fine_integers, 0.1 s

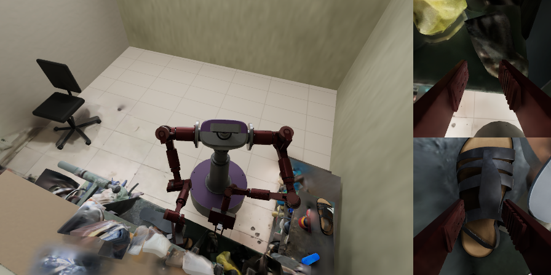R 650 -270 74, 16 -21 -96, -96 -27 -10, 40. L 587 -4 49, 62 -17 -76, -25 -97 1, 33. Base. Camera 963 -54 1516, -62 -4 -79, -6 100 0
64994,-26965,7413,24170,-18468,3922,4050,58664,-400,4922,28431,-3590,10387,3289,0,0,0

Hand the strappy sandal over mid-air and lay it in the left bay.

64809,-27207,6530,24173,-18428,3897,4021,58926,-722,5104,28208,-3288,10616,7439,1,1,-1
